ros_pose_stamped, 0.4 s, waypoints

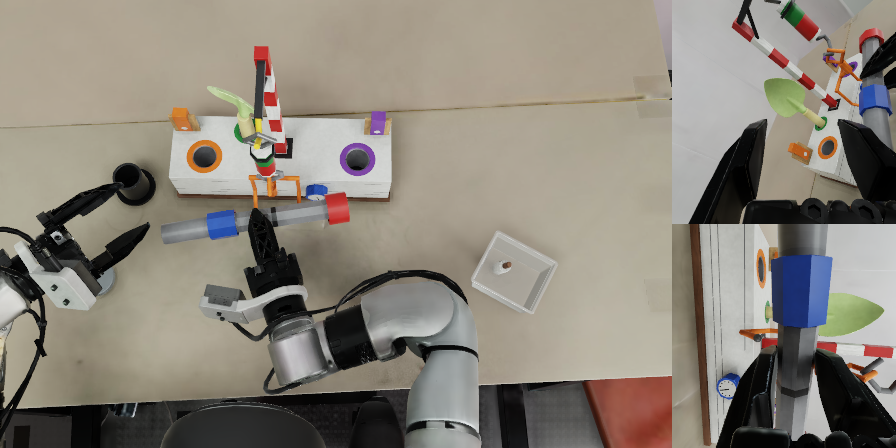R 322 44 129, 93 34 -12, 13 1 99, 26. L 305 174 223, 64 -76 -10, -54 -36 -76, 53. Camera 79 -54 924, 29 0 -96, 1 -100 0
right_pose: {position: {x: 0.3221, y: 0.0442, z: 0.1289}, orientation: {x: 0.440, y: 0.606, z: 0.550, w: 0.371}}
right_gripper: {position: 0.0255}
left_pose: {position: {x: 0.3047, y: 0.1738, z: 0.2233}, orientation: {x: -0.478, y: 0.567, z: -0.671, w: 0.002}}
left_gripper: {position: 0.0525}

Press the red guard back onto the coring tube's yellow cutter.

right_pose: {position: {x: 0.3412, y: 0.0426, z: 0.1196}, orientation: {x: 0.441, y: 0.604, z: 0.545, w: 0.379}}
right_gripper: {position: 0.0000}
left_pose: {position: {x: 0.3042, y: 0.1741, z: 0.2226}, orientation: {x: -0.476, y: 0.569, z: -0.671, w: 0.001}}
left_gripper: {position: 0.0535}
